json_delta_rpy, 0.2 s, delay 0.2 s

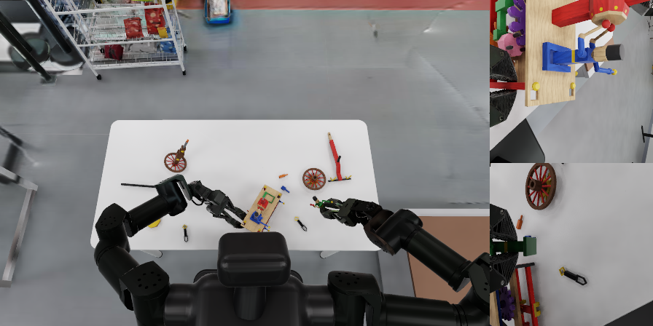R 336 -276 145, 33 48 -81, -79 62 5, 13. L 284 17 62, -43 -75 -50, -87 49 0, 8. Camera 29 1 1346, 37 1 -93, 1 -100 -1

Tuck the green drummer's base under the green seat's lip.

{"right": {"position": {"x": 4.1, "y": 19.7, "z": 4.2}, "rotation": {"roll": 3.6, "pitch": -2.6, "yaw": 0.6}, "grip": 0.00}, "left": {"grip": 0.00}}
